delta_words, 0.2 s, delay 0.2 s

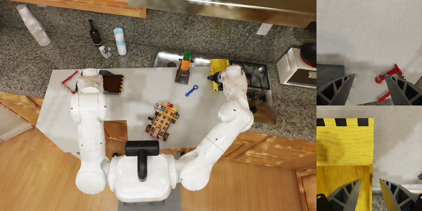R 413 988 769, -1 82 57, -100 0 -2, 31. L -428 982 631, -40 87 29, -90 -31 -29, 47. Camera 1085, 2 88 48, 100 -2 0

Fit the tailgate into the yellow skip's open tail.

R right 0 close 1 L left 54 down 7 away 9 tipaway 11 ccw 14 tipleft 2 open 1
